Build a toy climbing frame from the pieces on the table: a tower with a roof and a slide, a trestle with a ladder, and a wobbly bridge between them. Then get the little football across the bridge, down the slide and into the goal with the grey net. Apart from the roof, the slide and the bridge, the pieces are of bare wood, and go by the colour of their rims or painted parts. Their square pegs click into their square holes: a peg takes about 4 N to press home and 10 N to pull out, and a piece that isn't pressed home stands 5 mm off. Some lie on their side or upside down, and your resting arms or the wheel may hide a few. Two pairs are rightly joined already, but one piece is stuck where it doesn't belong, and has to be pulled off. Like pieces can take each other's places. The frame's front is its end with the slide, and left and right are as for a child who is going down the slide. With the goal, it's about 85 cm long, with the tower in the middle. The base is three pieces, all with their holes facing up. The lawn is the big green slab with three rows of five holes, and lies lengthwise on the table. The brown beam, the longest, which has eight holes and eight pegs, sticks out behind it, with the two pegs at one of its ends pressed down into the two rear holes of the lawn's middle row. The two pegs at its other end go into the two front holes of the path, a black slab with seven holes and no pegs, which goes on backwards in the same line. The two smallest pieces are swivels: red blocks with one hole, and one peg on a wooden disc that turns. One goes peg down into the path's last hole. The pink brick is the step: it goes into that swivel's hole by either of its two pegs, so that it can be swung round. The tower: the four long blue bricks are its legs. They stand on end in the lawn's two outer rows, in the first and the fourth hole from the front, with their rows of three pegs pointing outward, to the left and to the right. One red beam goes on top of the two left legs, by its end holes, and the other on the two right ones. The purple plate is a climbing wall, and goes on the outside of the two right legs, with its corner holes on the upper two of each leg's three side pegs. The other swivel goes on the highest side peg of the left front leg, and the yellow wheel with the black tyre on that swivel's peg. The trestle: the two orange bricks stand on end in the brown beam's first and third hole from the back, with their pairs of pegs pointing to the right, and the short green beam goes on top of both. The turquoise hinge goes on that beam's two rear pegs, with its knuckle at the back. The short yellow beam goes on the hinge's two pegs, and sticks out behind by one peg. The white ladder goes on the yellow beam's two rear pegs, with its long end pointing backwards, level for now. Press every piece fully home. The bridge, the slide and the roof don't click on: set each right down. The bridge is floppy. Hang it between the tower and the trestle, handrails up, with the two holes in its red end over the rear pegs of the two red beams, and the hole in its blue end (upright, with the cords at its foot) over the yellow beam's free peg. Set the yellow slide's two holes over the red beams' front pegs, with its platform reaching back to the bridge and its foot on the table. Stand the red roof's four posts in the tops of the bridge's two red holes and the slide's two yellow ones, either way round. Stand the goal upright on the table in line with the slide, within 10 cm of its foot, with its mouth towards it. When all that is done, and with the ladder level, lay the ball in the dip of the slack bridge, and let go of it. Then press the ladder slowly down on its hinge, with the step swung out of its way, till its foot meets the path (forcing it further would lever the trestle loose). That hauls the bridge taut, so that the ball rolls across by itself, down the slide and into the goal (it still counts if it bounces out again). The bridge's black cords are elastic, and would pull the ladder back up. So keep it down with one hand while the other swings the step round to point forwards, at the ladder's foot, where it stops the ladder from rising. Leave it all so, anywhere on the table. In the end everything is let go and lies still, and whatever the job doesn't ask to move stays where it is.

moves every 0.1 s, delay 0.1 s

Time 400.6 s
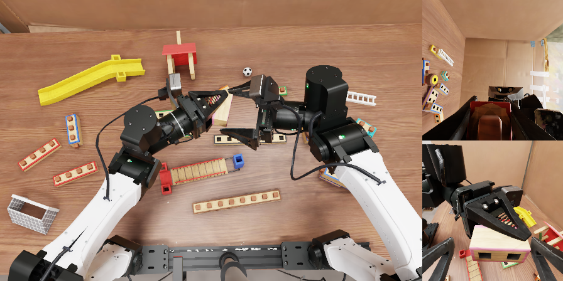C570 R506637317405522520520499598084 L507640327584501554500400501031

R500510507498502498460
R500506504499502499460
R500503501499501500460
R500503500499500500460
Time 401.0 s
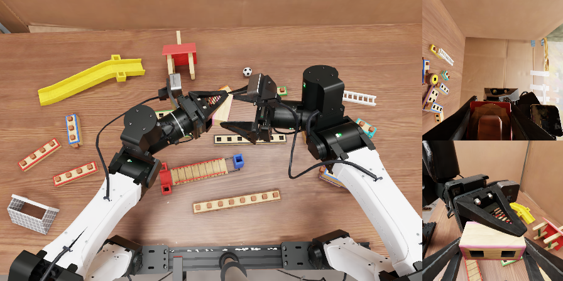C570 R506639319405524522522500597063 L507640327584501554500400501031

R500502500499500499460
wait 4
L499500499500500500524
L499500499500500500524
L500499499500500500520
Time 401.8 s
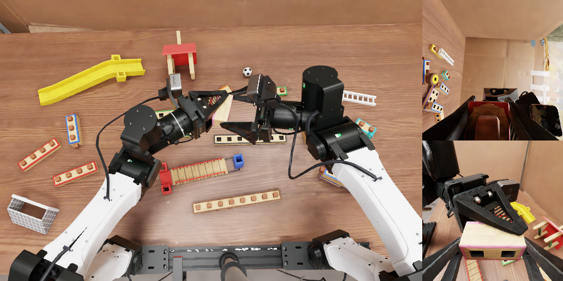C570 R506641319406525522523502597063 L507640327585501553500400501044

R500493501504500502490
R500492500504500502490
R501494499
R501496498 L497499498
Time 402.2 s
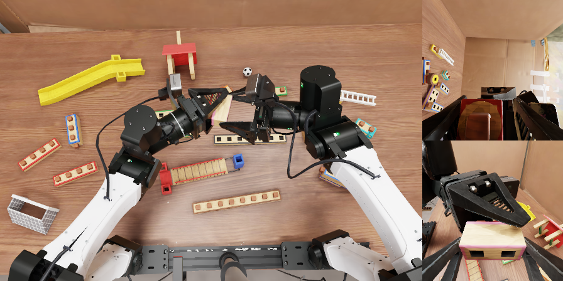C570 R506641319406525522523502597063 L507640327584501553500400501054

R501496498 L495499497
R501496498 L486500492
R501497498 L477504489
R501499498 L460511490499493504500
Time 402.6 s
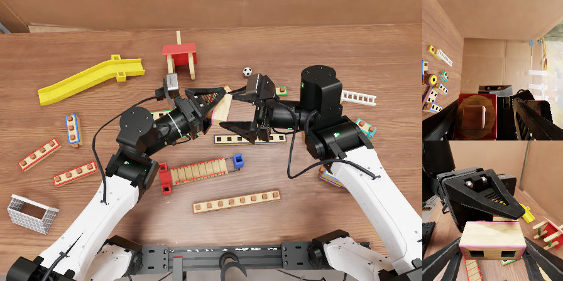C570 R506640319406524522523500597063 L504638326584499555500400499054

L450518493498487507500
L436524503498477513500
L427528512499470517500
R506500504500503496490 L419530518499464523500
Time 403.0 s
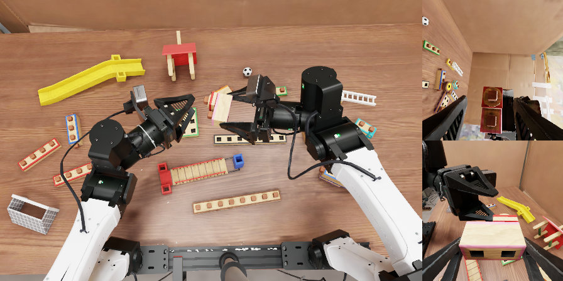C570 R506640319406524522523500597063 L483642325569509571509400504054

R511502508500506493490 L413533520498462527500
R521509516503511482490 L410534517496462530500
R529510524508514473490 L408534514494463531500
R540520530512513461490 L409537508490466531500
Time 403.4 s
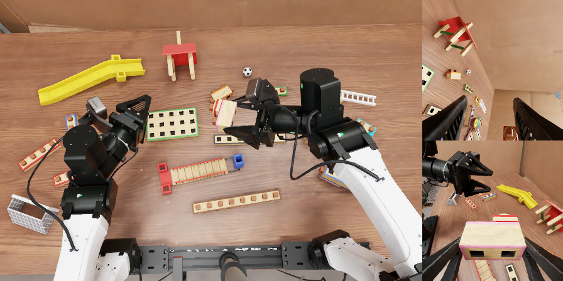C570 R511647318413542525531506595063 L455653329531528591530407519054

R547533534513511452490 L410540504487467531500
R553547534512504445490 L417546500485470528500
R557554530509498440490 L423551497484472525500
R561555526506491439490 L441549494485479518500
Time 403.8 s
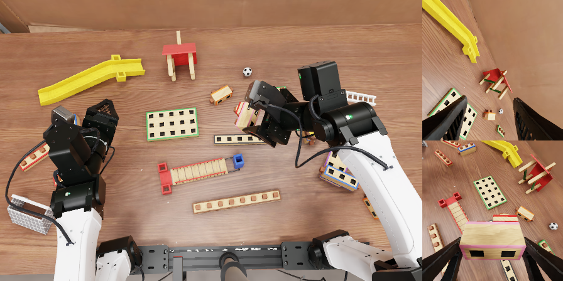C570 R526661323446578531535488593063 L430664330492542590544421541054

R562555522502486439490 L457545492487484512500
R559554518498483444490 L475527494492490507500
R556552515495482447490 L486519495494494504500
R546544512494485457490 L492513496496497502500
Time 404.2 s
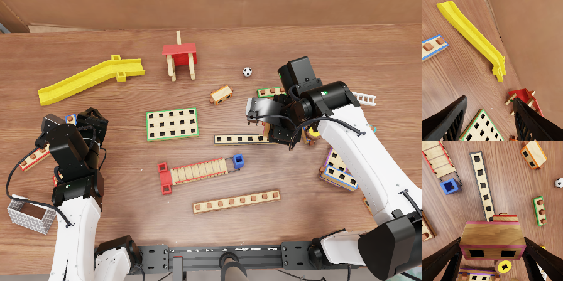C570 R543680326493598521512480597063 L420673329477548584545429553054

R537538509493488466490 L494512496496498502500
R526532504492491476490 L495512496496498501500
R518530500491494483490 L495512496496498501500
R511524498492495488490 L496510497497499500500
